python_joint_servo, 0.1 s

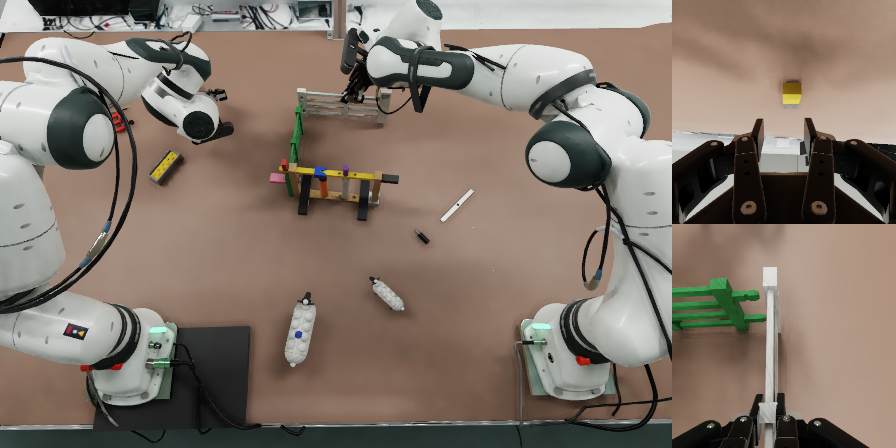R joints 25 52 14 -73 21 141 -65, 642 -4 113, 3 49 -87, 99 -12 -4, 15. L joints -16 38 4 -109 121 155 34, 703 424 51, 74 24 -63, -32 95 -1, 40. Camera -85 30 1055, 34 0 -94, -1 -100 0
right.servo_j([0.429, 0.909, 0.237, -1.281, 0.362, 2.461, -1.138])
right.gripper.move(0.015)
left.servo_j([-0.280, 0.659, 0.075, -1.907, 2.110, 2.702, 0.589])
left.gripper.move(0.040)

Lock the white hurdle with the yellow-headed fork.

right.servo_j([0.429, 0.920, 0.242, -1.274, 0.368, 2.495, -1.170])
right.gripper.move(0.000)
left.servo_j([-0.280, 0.651, 0.087, -1.917, 2.103, 2.720, 0.611])
